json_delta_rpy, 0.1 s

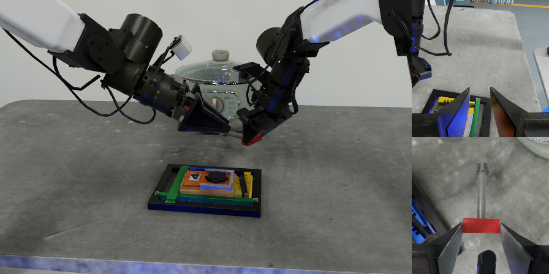R 439 -67 64, 29 33 -90, 79 -62 3, 46. L 263 -11 151, 10 -87 -48, -99 -13 4, 24. Camera -338 -46 368, 93 9 -37, 10 -99 0

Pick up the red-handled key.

{"right": {"position": {"x": -12.3, "y": -3.1, "z": 5.8}, "rotation": {"roll": -1.2, "pitch": 0.5, "yaw": 2.4}, "grip": 0.40}, "left": {"position": {"x": -0.8, "y": -4.4, "z": -0.4}, "rotation": {"roll": -0.9, "pitch": -0.3, "yaw": -1.0}, "grip": 0.27}}
